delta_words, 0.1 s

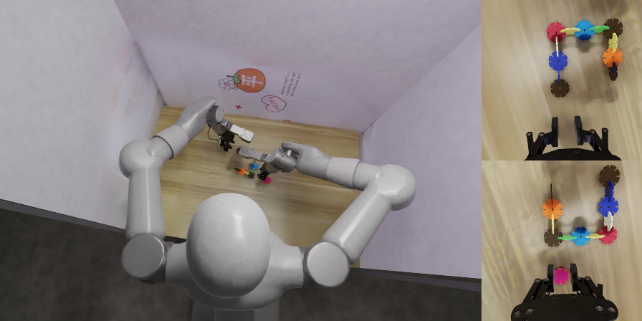R 94 1182 350, -25 96 11, 39 0 92, 22. L -39 1182 484, 27 96 -11, -38 1 -92, 22. Camera 1261, 0 95 32, 100 0 0

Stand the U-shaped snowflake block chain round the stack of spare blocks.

R left 21 away 1 tipaway 0 open 1 L right 22 near 3 tipnear 1 tipright 1 open 1
